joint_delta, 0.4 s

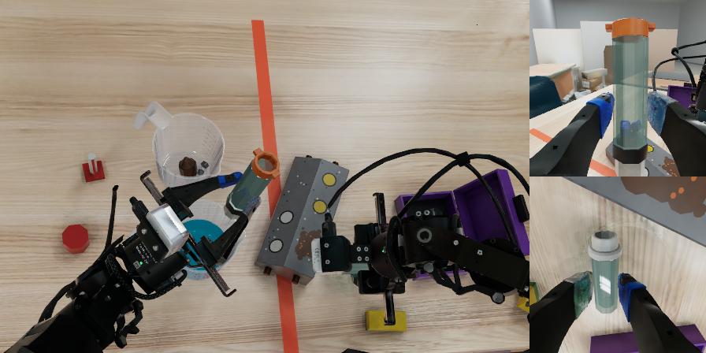R joints 26 34 -71 84 14 28 -50, 215 -102 16, 12 9 -99, 99 -2 11, 19. L joints -13 -36 57 55 -17 -22 -75, 265 75 188, 51 -80 32, -84 -54 -1, 27. Camera 1 202 865, 37 -20 -91, -8 -98 18

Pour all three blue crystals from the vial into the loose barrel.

R498502500499499501503513 L500500500500500500500473
